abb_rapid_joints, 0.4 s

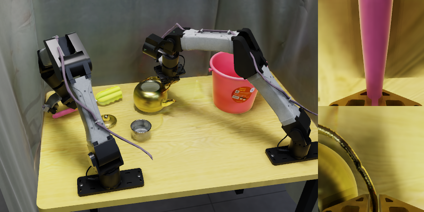R joints 50 136 126 -67 22 38, 379 43 87, 41 -7 -91, 13 -98 14, 7. L joints 23 123 89 -59 25 -84, 385 397 24, 12 -41 -91, 95 30 -1, 1. Camera -731 306 852, 78 -16 -61, -20 -98 0
T_ROB_R: MoveAbsJ [49.8,136.5,126.1,-66.8,21.6,38.0], vmax, fine, tool0;
T_ROB_R: g_MoveTo 6.6;
T_ROB_L: MoveAbsJ [22.9,122.8,88.8,-59.3,25.2,-84.1], vmax, fine, tool0;
T_ROB_L: g_MoveTo 1.4;

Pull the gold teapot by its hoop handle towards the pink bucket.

T_ROB_R: MoveAbsJ [48.2,130.3,118.5,-59.8,18.1,22.1], vmax, fine, tool0;
T_ROB_R: g_MoveTo 0.0;
T_ROB_L: g_MoveTo 0.6;
